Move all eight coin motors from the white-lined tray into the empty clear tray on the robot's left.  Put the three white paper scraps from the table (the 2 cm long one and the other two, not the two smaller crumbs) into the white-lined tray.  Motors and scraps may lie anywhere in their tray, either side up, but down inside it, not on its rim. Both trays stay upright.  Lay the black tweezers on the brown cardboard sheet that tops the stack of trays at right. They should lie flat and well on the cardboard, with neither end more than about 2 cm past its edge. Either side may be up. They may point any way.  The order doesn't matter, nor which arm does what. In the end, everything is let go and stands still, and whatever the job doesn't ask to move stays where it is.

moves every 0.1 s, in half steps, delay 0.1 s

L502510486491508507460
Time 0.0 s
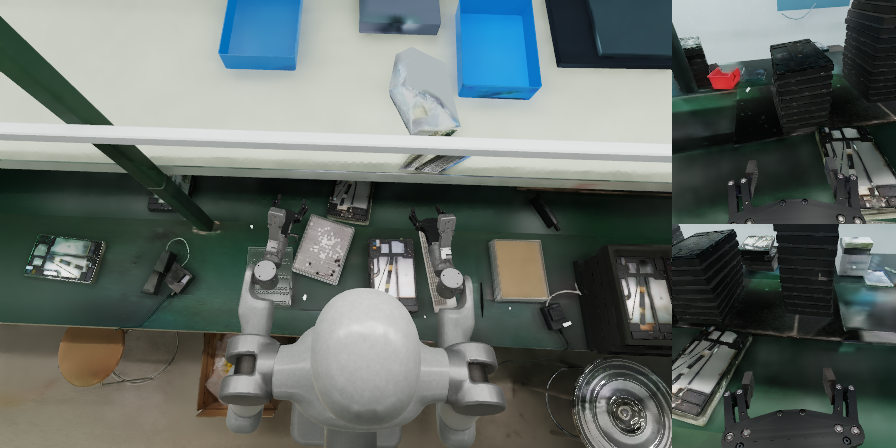C573 R573775347489529595599499512071e581765204 L469769353520522595598500480071e442764212

L503518471480518516460
L500516466478522521460
L500514466480522520476
L502518466478520519488
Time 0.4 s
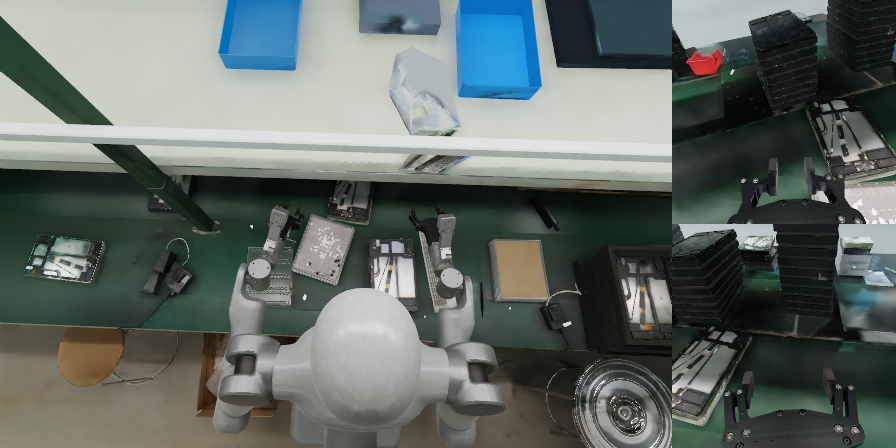C573 R573775347489529595599499512071e581765204 L470774345530543585593508463018e432761214

L502518466478520519500
L502514468480522520500
L502514468478522521500
L502514468478520519500
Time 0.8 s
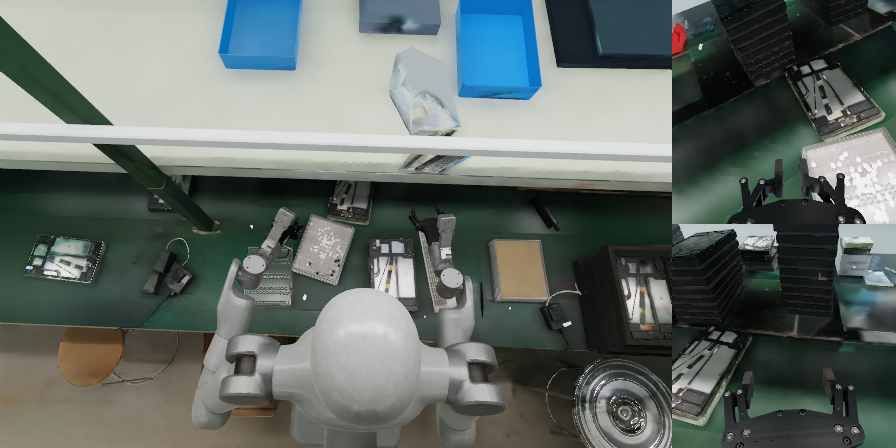C573 R573775347489529595599499512071e581765204 L470779338535561571584513448016e420756219

L504514467480522518500
L504516467480522520500
L504516467478522521500
L504514467478522519500
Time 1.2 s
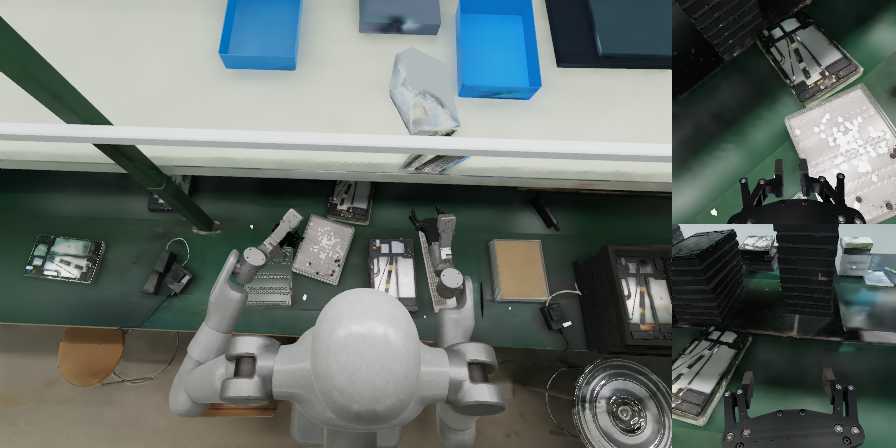C573 R573775347489529595599499512071e581765204 L471783331535575557575514435016e411750226

L502516468478522519500
L500518468478522521500
L500518470478522521500e459446565
L498518470478520521500e449414579
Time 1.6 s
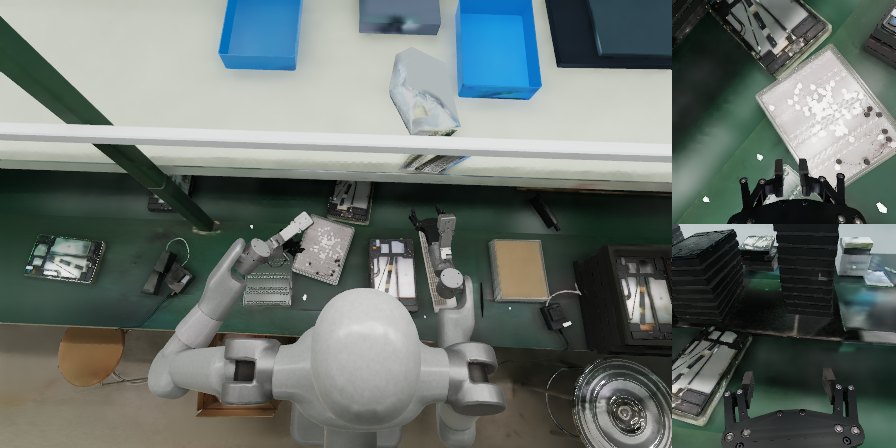C573 R573775347489529595599499512071e581765204 L472787323532587537561511422016e402740238

L497516472480518518500
L485508490490512515500
L493506493493510513500
L498510484489512511500
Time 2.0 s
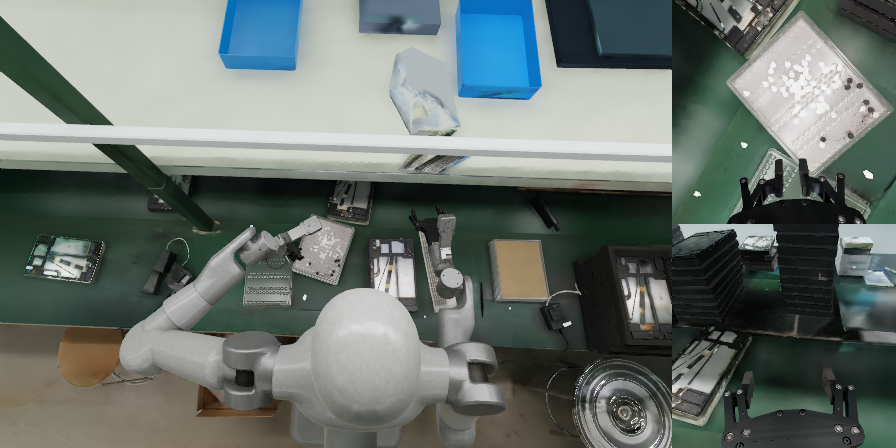C573 R573775347489529595599499512071e581765204 L473790318527593524552507415016e396726251

L495506489489510511500
L495504493491508509500
L494500501499506506500
L498502498495506507500
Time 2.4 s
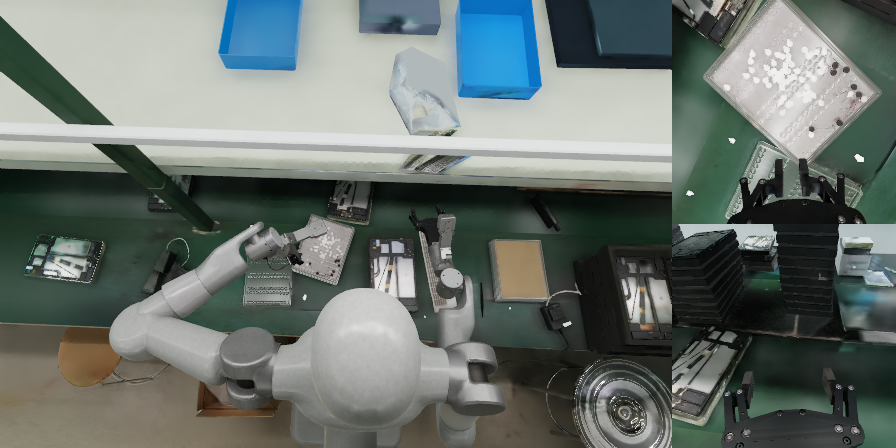C573 R573775347489529595599499512071e581765204 L472792315522596515545504411016e396717260

L499506490489510511500
L497504492488514514500
L496500498493510509500
L498498504
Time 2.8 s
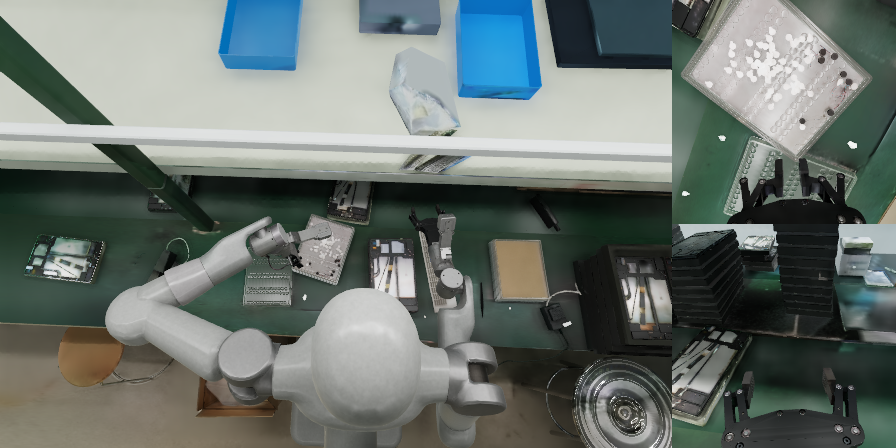C573 R573775347489529595599499512071e581765204 L472792313517598507539500408016e397712265

hold
hold
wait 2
L517520494497500506500
L531536488495500511500
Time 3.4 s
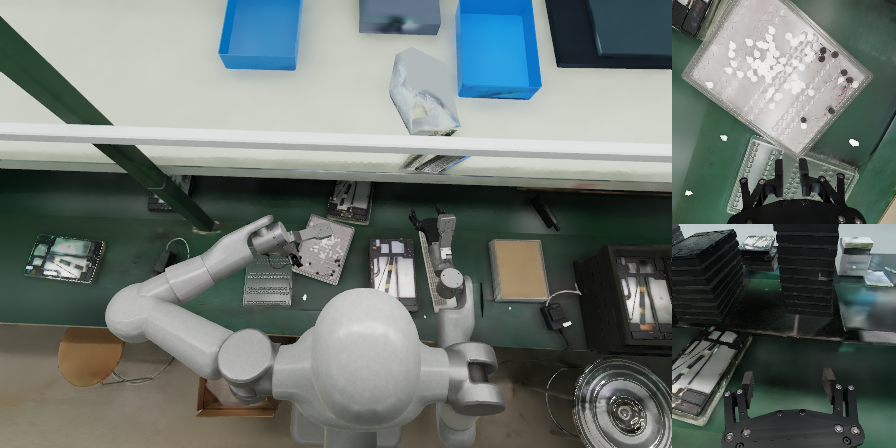C573 R573775347489529595599499512071e581765204 L474794312515599506540499408016e399710269

L526528495497502510500
L518524496497502508500e529488543
L516524496499502508500
L516522496499500506500
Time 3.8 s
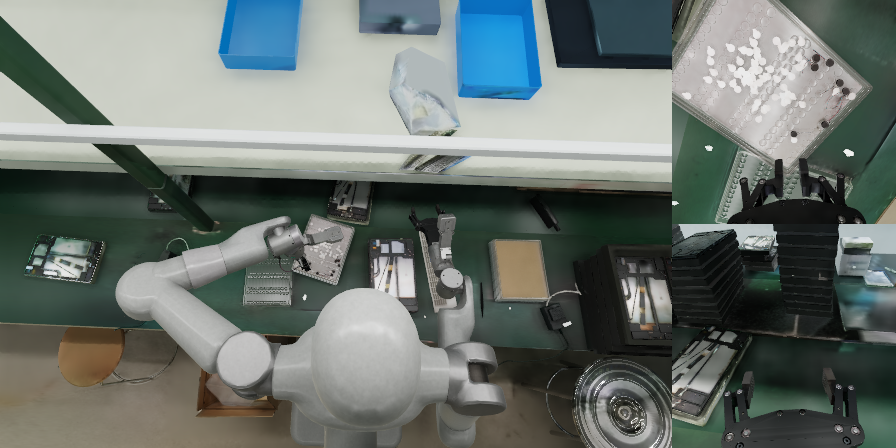C573 R573775347489529595599499512071e581765204 L479800311508600504539500408016e405709279

L513520494496500504500
L507518495496500504500e521490526
L505512495e517482522
L502510502501502506500
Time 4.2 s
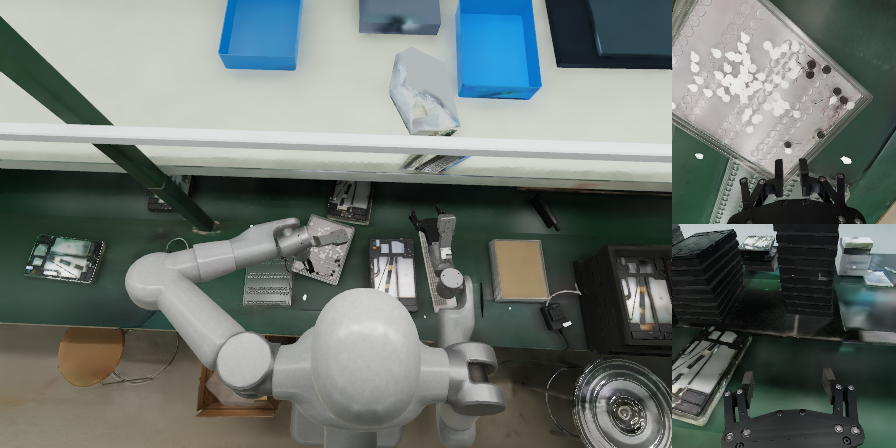C573 R573775347489529595599499512071e581765204 L480804310505600502539500408016e409709284

L500512502499502508500
L502514500497500506500
L502516498497500506500e525480527
L502510498e521476522
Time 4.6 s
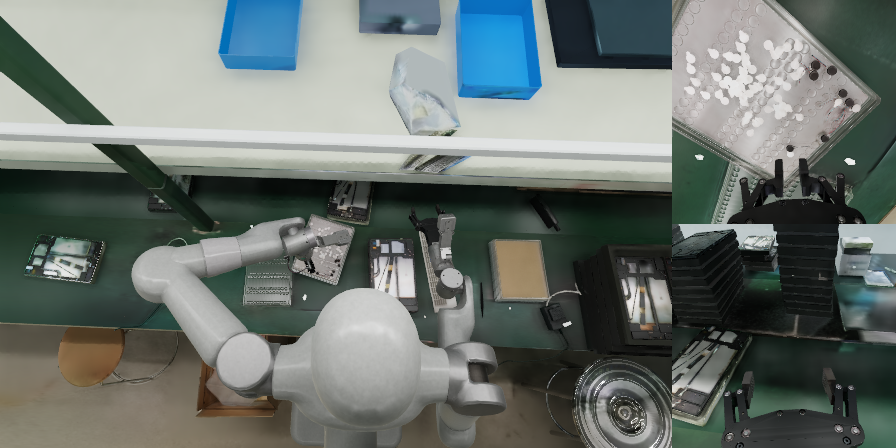C573 R573775347489529595599499512071e581765204 L480806309500600499539499408016e412707287

L499500506
hold
hold
hold
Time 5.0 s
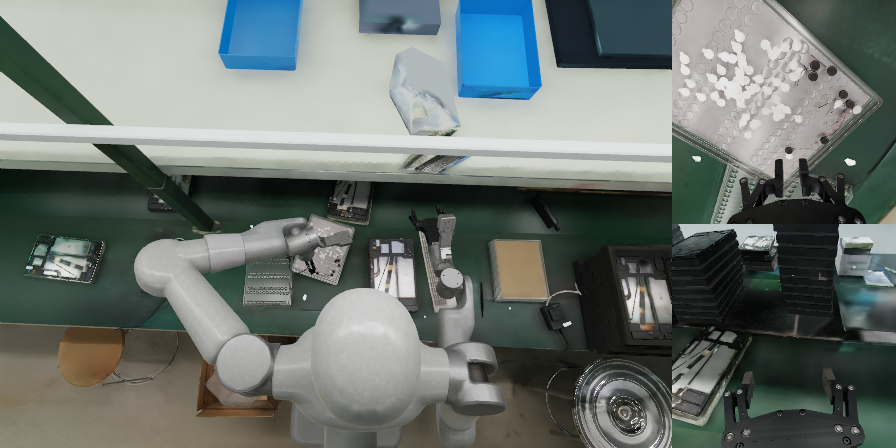C573 R573775347489529595599499512071e581765204 L480807310500600500538500408016e414705289

L502506502
L502510504
L500510502
L500512498e516472516
L502514498e520466520
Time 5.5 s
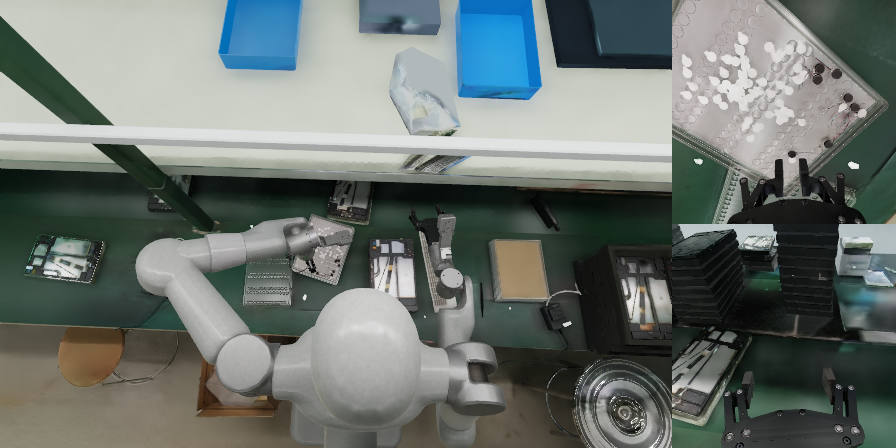C573 R573775347489529595599499512071e581765204 L481809310501600499539499408016e415705290

L496508504
L498508502
L498510500
L500512500e518476514
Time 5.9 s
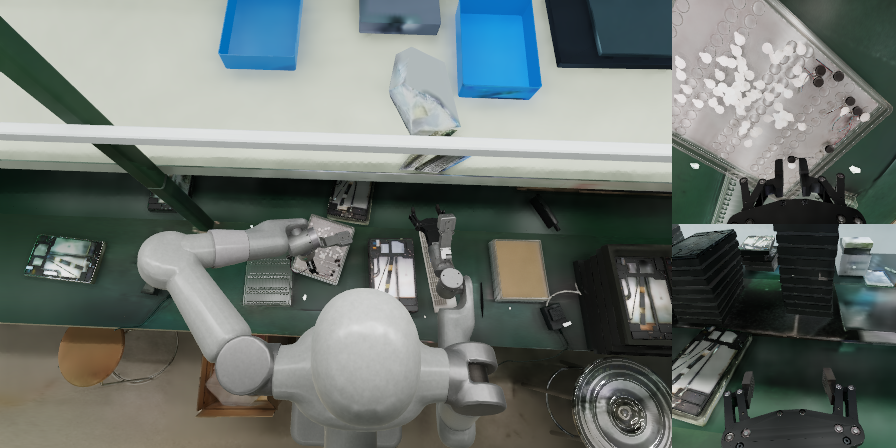C573 R573775347489529595599499512071e581765204 L480810311500600500538501408016e418701292

L502512498e522470518
L496506502
L498506500
L500506500
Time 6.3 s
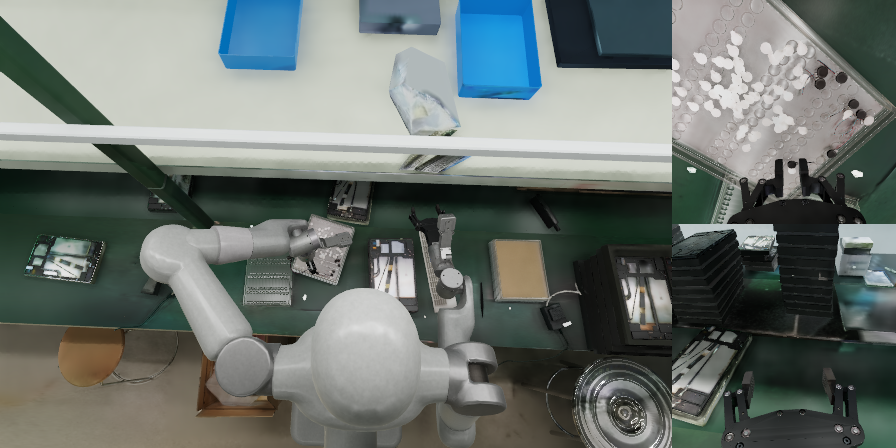C573 R573775347489529595599499512071e581765204 L480812311499600500538500408016e420698294

L500506498
L500508496e509492507
L502508498e511492507
L500506500
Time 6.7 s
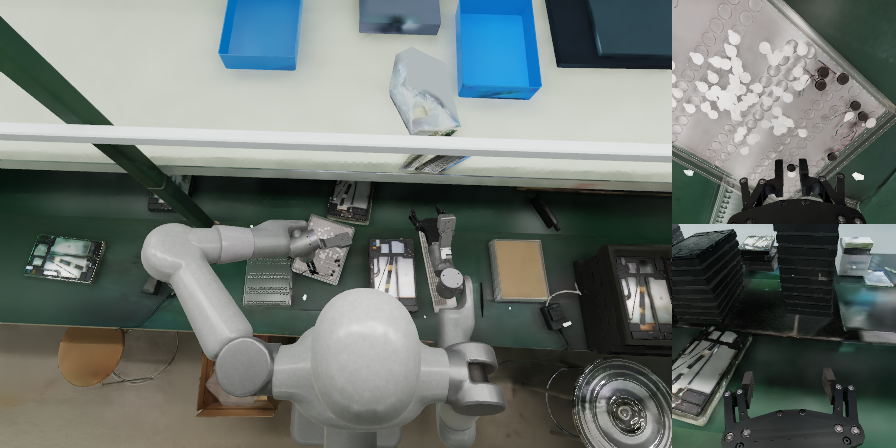C573 R573775347489529595599499512071e581765204 L481813311500600500538500408016e421698295

L500506500
L500508498
L500500500
L500500500
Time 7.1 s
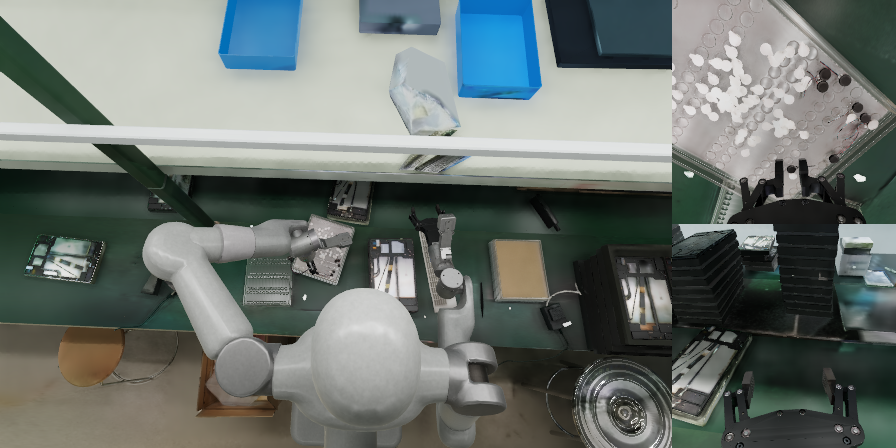C573 R573775347489529595599499512071e581765204 L481814311500600500538500408016e422698295

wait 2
L500502498500500500495
L498504496500500500495
L498506498500500500493
L498504498500500500495
L500504496
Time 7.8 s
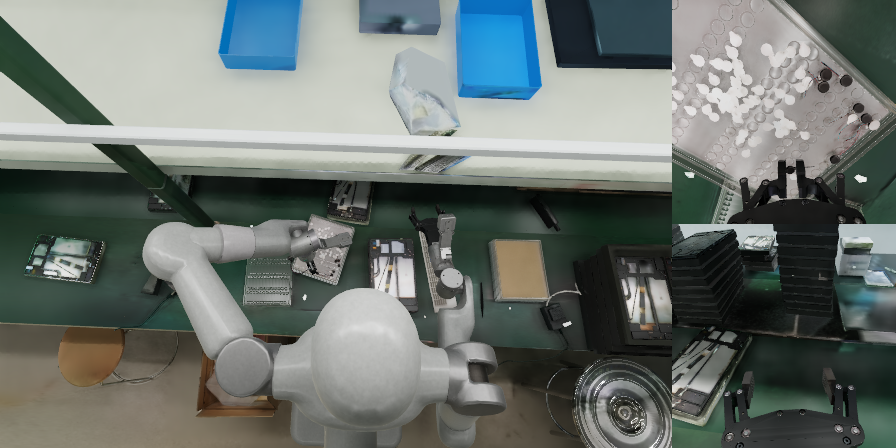C573 R573775347489529595599499512071e581765204 L481814311500600501538501408008e422698295

L499504494
L499502494
L499502494
L500500500
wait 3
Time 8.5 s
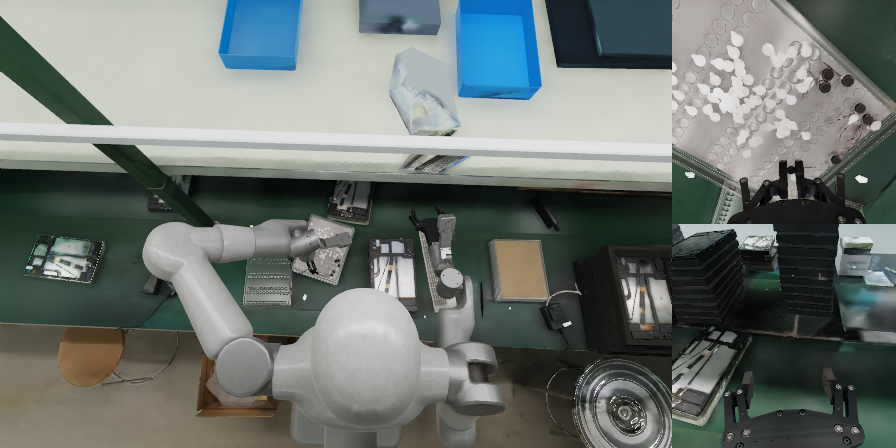C573 R573775347489529595599499512071e581765204 L481814311500600500539500408008e422698295

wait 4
L500490500500500500495
L500480500500500500495
L486462498500504500495
L472450499502510500504
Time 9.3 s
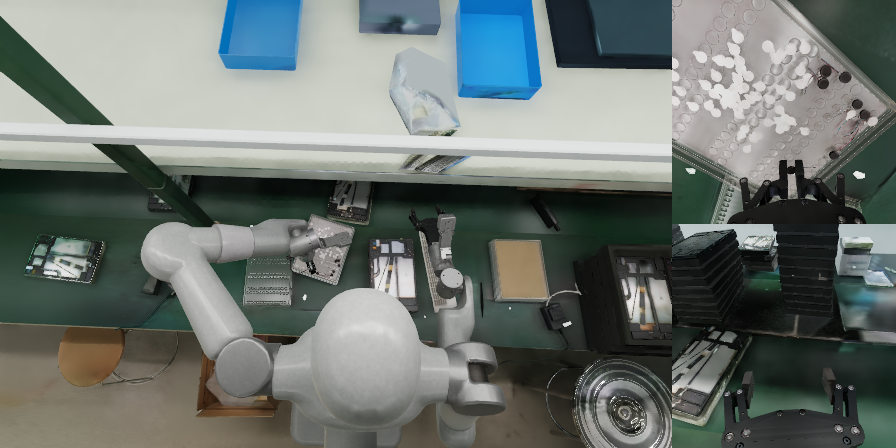C573 R573775347489529595599499512071e581765204 L478809311500600500536500407008e419695292

L449468498502510500500
L435490494500508500500
L432498490498506500500
L437508491500506500500e455506457
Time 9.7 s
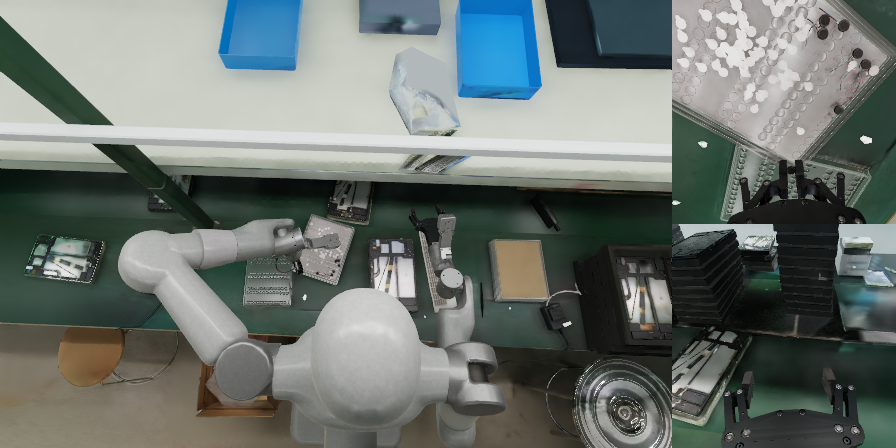C573 R573775347489529595599499512071e581765204 L466807310499600501530501405008e411691286

L437520493500506500500e452520455
L442526487498504498500
L451532492500506500500
L459534495500506500500
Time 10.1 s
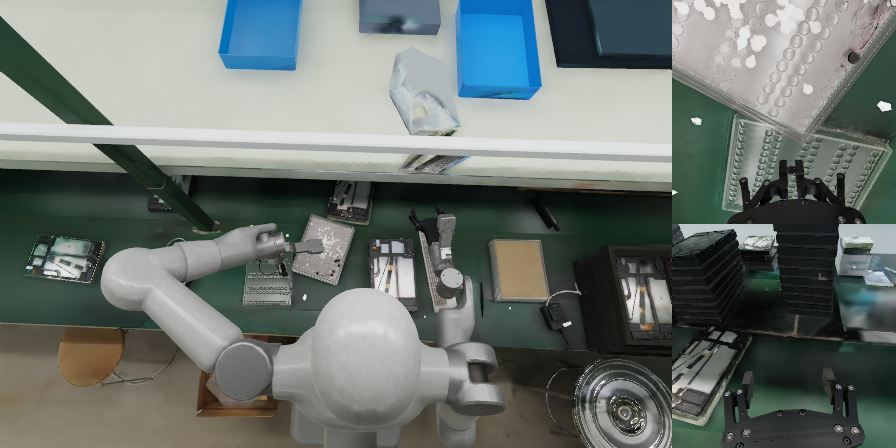C573 R573775347489529595599499512071e581765204 L455812308500600501525501403008e405693280

L467530496e479532476
L473524495498502500500e477538473
L485524496498502500500
L494520499500504500500
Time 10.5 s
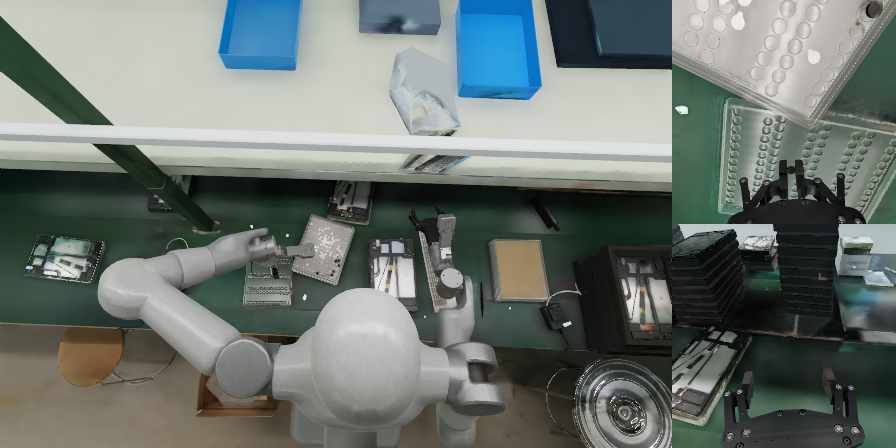C573 R573775347489529595599499512071e581765204 L450818308500600500522500402008e402698276

L496518500e495524491
L494516499500504500500e490526487
L496514496
L498510500500502500500
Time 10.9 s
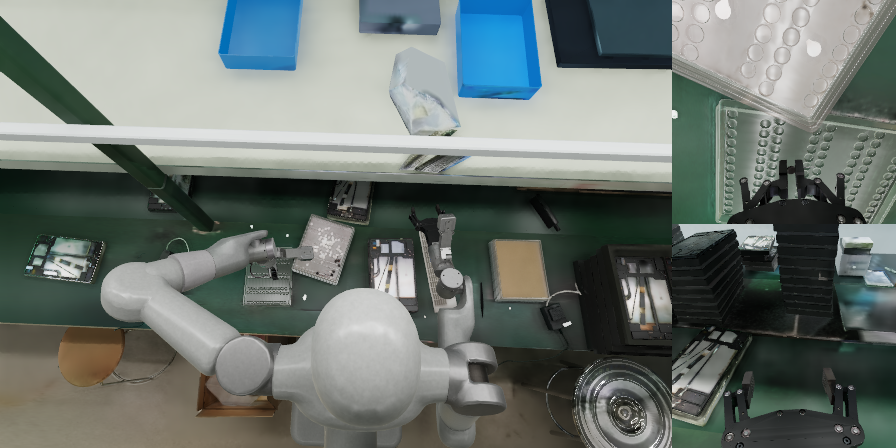C573 R573775347489529595599499512071e581765204 L449821307500600500520500402008e401701275

L498510502
L500510502500504500500e497516494
L500508500500504500514e495518493
L500504500500500500508
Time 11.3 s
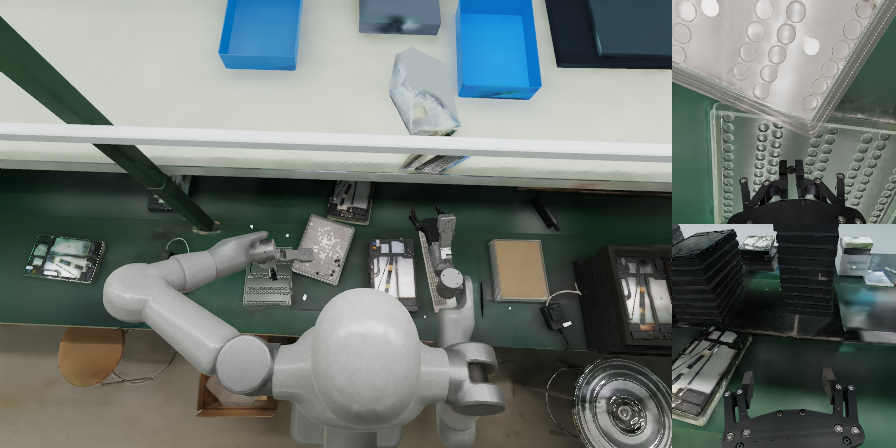C573 R573775347489529595599499512071e581765204 L449823307500600501517501401014e401703275

hold
hold
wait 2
L502484502
L504468502
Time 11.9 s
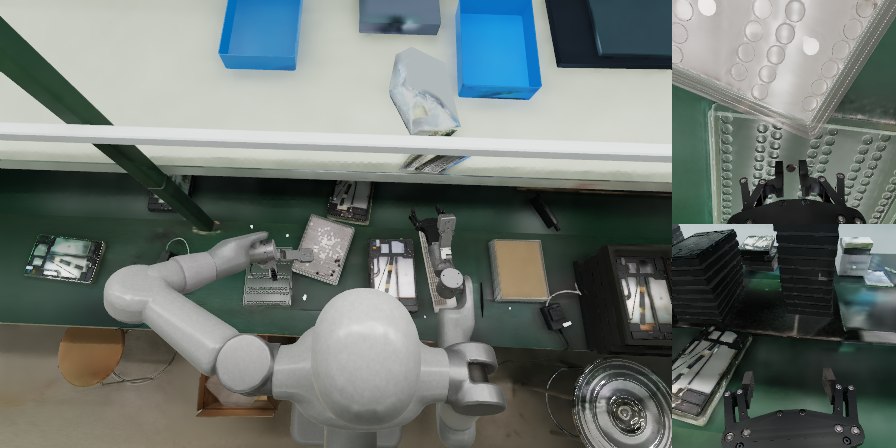C573 R573775347489529595599499512071e581765204 L448822307499600500517500402016e401703274

L523448505500504498500
L537436506500508498500
L564436511502510498500
L582444512502510500500
